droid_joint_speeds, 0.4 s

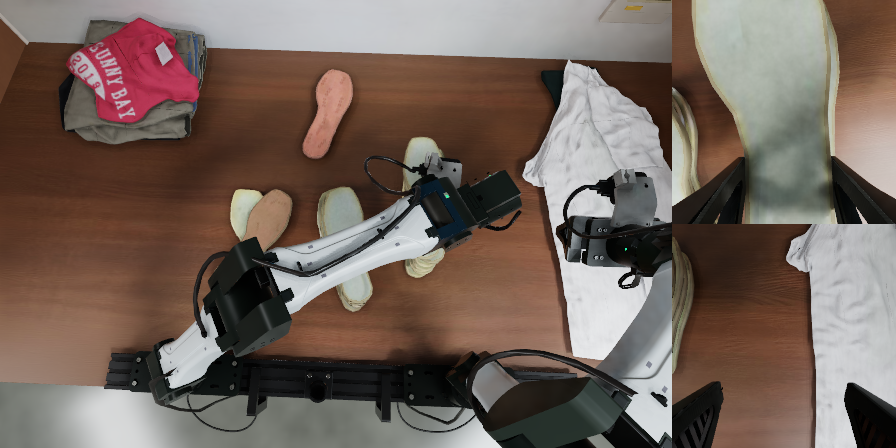R joints -46 77 69 -63 -20 -43, 243 -412 210, 45 2 -89, 2 -100 -1, 80. L joints -63 132 121 -64 -20 -53, 288 -176 143, 42 -9 -90, -12 -99 4, 55. Camera 43 -25 810, 31 1 -95, 4 -100 0

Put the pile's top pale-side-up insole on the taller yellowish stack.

[0.00, 0.00, 0.00, 0.00, 0.00, 0.00, 0.16, -0.02, 0.16, 0.06, -0.12, 0.01, 0.02, 0.48]
